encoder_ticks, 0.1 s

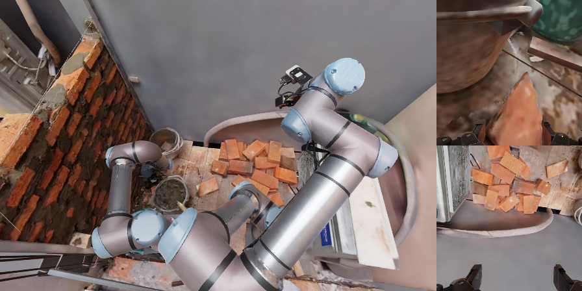R joints 45 -127 110 -94 -70 -41, 372 -292 1044, 50 -1 -87, -1 100 -1, 88. L joints 103 13 64 -135 -85 -13, 389 492 19, -54 -4 -84, -38 90 20, 71. Camera -108 -19 1615, 49 0 -87, -2 -100 -1
2557,599,3295,979,1254,1579,88,3223,2201,2779,512,1080,1899,71

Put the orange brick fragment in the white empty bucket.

2557,599,3295,979,1254,1579,88,3226,2193,2786,512,1082,1901,31
